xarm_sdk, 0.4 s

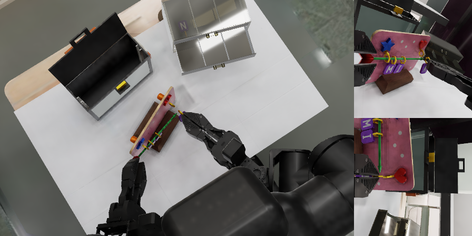R 299 -109 105, 90 27 -34, 28 -96 -1, 3. L 263 73 116, 69 -56 -45, -64 -19 -75, 18. Camera 145 22 1338, 14 -9 -99, -54 -84 0
right.set_servo_cartesian([298.5, -108.9, 105.3, -177.7, -70.1, 14.0])
right.set_gripper_position(22)
left.set_servo_cartesian([263.4, 72.7, 115.7, -121.3, -29.3, -112.7])
left.set_gripper_position(142)

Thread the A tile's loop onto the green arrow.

right.set_servo_cartesian([306.8, -104.1, 102.7, -178.1, -70.1, 14.4])
right.set_gripper_position(0)
left.set_servo_cartesian([263.3, 72.6, 115.7, -121.3, -29.4, -112.7])
left.set_gripper_position(0)
